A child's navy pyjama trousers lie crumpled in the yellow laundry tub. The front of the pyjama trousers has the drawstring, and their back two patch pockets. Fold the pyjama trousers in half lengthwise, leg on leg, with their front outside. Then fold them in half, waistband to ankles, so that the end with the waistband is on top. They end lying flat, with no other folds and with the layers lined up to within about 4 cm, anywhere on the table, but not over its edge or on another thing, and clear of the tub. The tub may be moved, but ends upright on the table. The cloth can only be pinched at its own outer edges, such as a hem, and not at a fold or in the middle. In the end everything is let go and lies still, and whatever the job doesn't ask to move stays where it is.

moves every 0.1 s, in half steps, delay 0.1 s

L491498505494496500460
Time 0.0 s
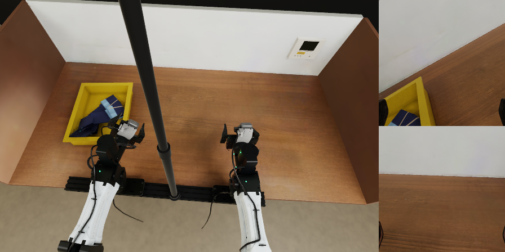C560 R555683357500510600600500500100 L446684364524509597586544475100

L485494511488494497460
L467486521474486494462
L458462528471482488479
L444446539462476482491
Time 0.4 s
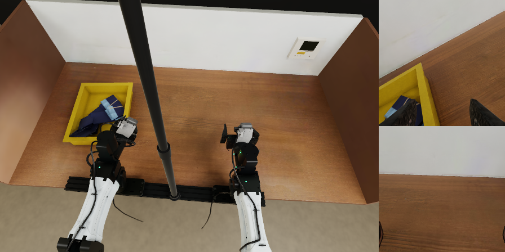C560 R555683357500510600600500500100 L440686366515524596589540476040

L437446547454470476500
L426444556448464474500
L420438562447458471500
L414436566447452471500
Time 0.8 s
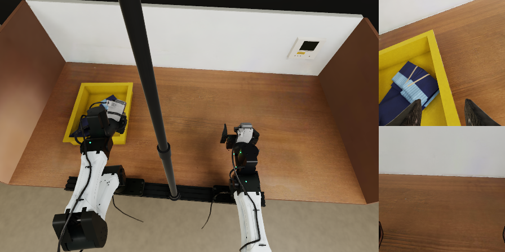C560 R555683357500510600600500500100 L430683371503553585595524482040

L409434570449446472500
L410436568454444474500
L409442566457444478500
L419444559466448483500
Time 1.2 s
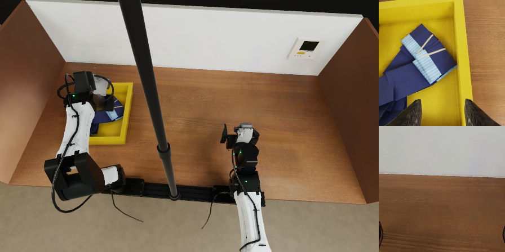C560 R555683357500510600600500500100 L417677380494582557600506502040

L426452556471452486500
L443464543481462490500
L455470535490470493500
L471478522496480498500
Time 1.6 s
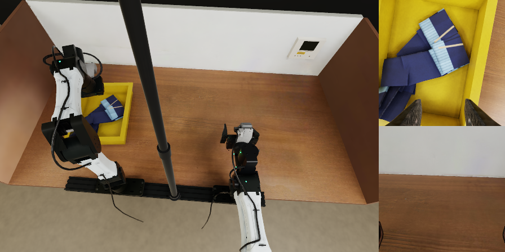C560 R555683357500510600600500500100 L407672387492593535597499524040

L482482516502488501500
L487488510502492501500
L491490507502494501500
L490490509502494501500
